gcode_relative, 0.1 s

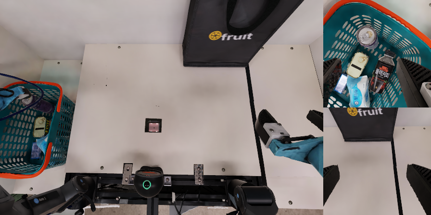R 205 -286 482, 77 0 -64, 1 -100 1, 94. L 302 541 273, 34 26 -90, 52 -86 -5, 77. Camera 118 -10 844, 28 2 -96, 1 -100 -1

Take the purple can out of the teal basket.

T2 G91 G1 X3.3 Y5.4 Z-13.7 A-0.2 B-0.1 C0.3 S76.3
